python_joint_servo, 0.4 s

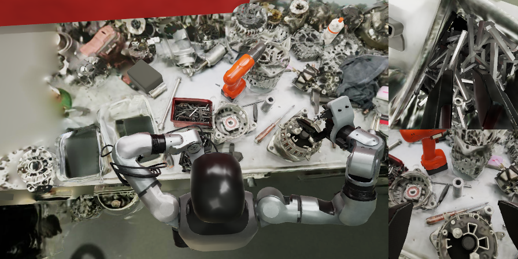R joints -131 -119 67 -4 65 81 59, 246 -274 285, 72 33 -61, 40 -92 -3, 82. L joints -114 57 -102 -31 -13 8 -63, 192 47 40, -7 -10 -99, -30 95 -8, 18. Camera 1 59 958, 30 -1 -95, -3 -100 0
right.servo_j([-2.287, -2.076, 1.164, -0.073, 1.142, 1.406, 1.035])
right.gripper.move(0.082)
left.servo_j([-1.982, 0.998, -1.788, -0.549, -0.225, 0.137, -1.096])
left.gripper.move(0.018)

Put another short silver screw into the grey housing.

left.servo_j([-1.970, 0.983, -1.797, -0.553, -0.214, 0.152, -1.082])
left.gripper.move(0.000)
